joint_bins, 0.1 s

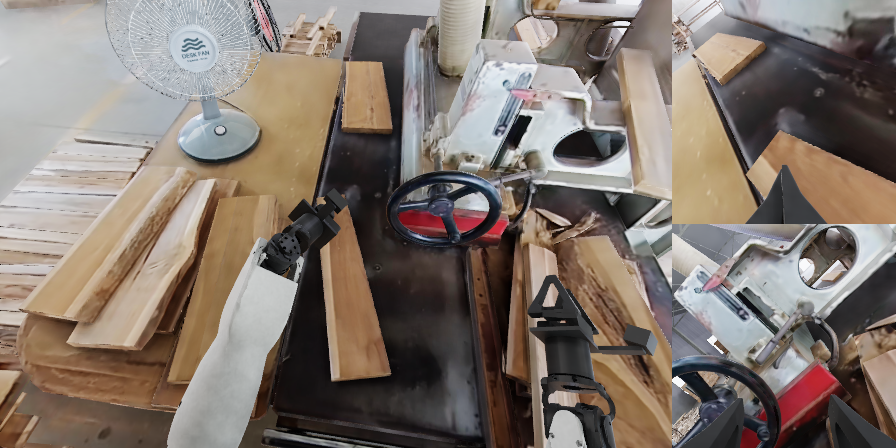R joints 25 3 -3 124 -45 -7 3, 493 -221 206, 99 4 9, 10 -70 -71, 52. L joints -4 8 0 -107 -26 21 26, 626 219 126, 92 -21 -33, -36 -82 -45, 0. Torso joints -164. Base. Head 16 52. Camera 142 73 715, 59 16 -79, 27 -96 0

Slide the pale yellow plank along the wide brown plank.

128 128 128 128 128 128 128 147 135 129 131 137 117 125 139 0 128 128 128 128 128 128
